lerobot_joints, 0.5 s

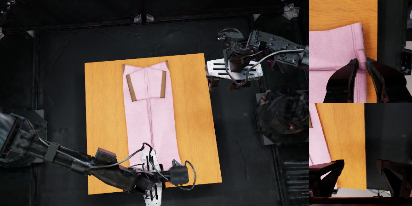R joints -25 -21 26 13 82 68, 63 -213 228, -18 15 -97, -4 -99 -14, 54. L joints -24 20 -1 13 50 -31, -173 -19 140, 2 -41 -91, -100 -4 -1, 12. Camera -182 2 1051, 26 -2 -97, -8 -100 0
{"right_j1.pos": -24.9, "right_j2.pos": -21.3, "right_j3.pos": 26.0, "right_j4.pos": 12.7, "right_j5.pos": 81.6, "right_j6.pos": 67.7, "right_grip.pos": 97, "left_j1.pos": -23.9, "left_j2.pos": 19.6, "left_j3.pos": -1.5, "left_j4.pos": 13.2, "left_j5.pos": 50.5, "left_j6.pos": -31.0, "left_grip.pos": 22}

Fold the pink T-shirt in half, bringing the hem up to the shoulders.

{"right_j1.pos": -24.9, "right_j2.pos": -21.3, "right_j3.pos": 26.0, "right_j4.pos": 12.7, "right_j5.pos": 81.6, "right_j6.pos": 67.7, "right_grip.pos": 100, "left_j1.pos": -22.1, "left_j2.pos": 16.4, "left_j3.pos": -4.8, "left_j4.pos": 11.4, "left_j5.pos": 56.4, "left_j6.pos": -27.1, "left_grip.pos": 0}
